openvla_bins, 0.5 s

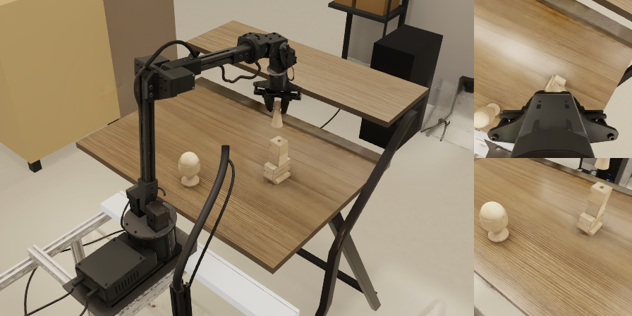R 87 -112 1173, 7 67 74, 96 15 -23, 19. Camera 792, 0 -80 -60

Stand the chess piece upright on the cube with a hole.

130 143 130 124 124 129 58
